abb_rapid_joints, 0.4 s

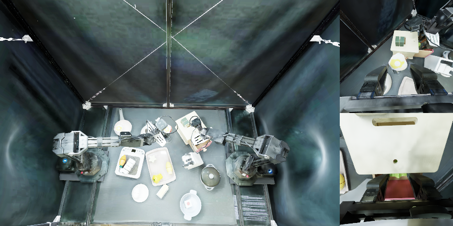R joints -30 -6 40 -7 44 34, 166 -201 65, 18 12 -98, 52 -86 -1, 46. L joints 11 1 20 52 31 -67, 179 8 196, 53 -59 -61, -76 -65 -2, 51. Camera -219 -10 1237, 44 0 -90, 2 -100 1
T_ROB_R: MoveAbsJ [-29.9,-5.7,40.1,-6.6,43.9,34.1], vmax, fine, tool0;
T_ROB_R: g_MoveTo 46.4;
T_ROB_L: MoveAbsJ [10.5,1.3,20.5,52.5,30.7,-67.0], vmax, fine, tool0;
T_ROB_L: g_MoveTo 51.4;

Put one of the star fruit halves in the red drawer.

T_ROB_R: MoveAbsJ [-30.1,-5.0,39.2,-6.6,43.7,33.7], vmax, fine, tool0;
T_ROB_R: g_MoveTo 3.0;
T_ROB_L: MoveAbsJ [10.5,1.2,20.5,52.5,30.7,-67.0], vmax, fine, tool0;
T_ROB_L: g_MoveTo 11.2;
